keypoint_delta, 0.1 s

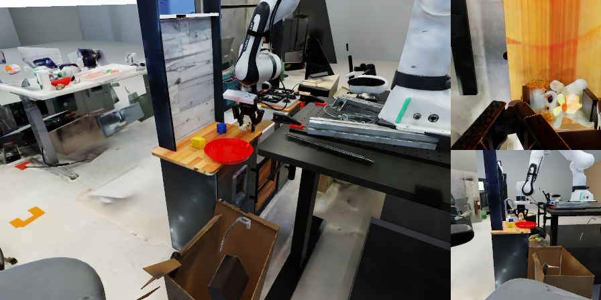R 92 462 1063, 0 100 0, -84 0 55, 54. Camera 488, 0 47 88, 100 0 0

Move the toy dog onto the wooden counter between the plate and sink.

R500508502467501522534500477
